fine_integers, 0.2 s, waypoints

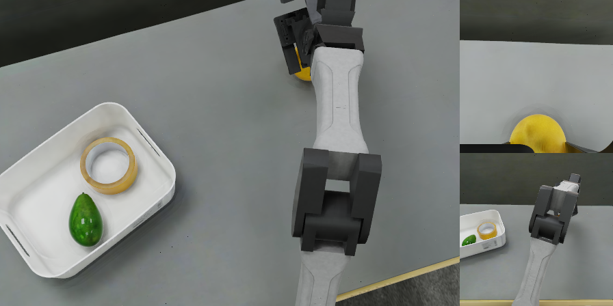R 407 -380 58, 51 -27 -81, -35 -93 9, 67. Camera 83 68 1040, 26 -21 -94, -62 -78 0
40741,-37971,5752,27796,-4576,8583,6657

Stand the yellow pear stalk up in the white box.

40741,-37971,8752,27781,-4614,8528,5557
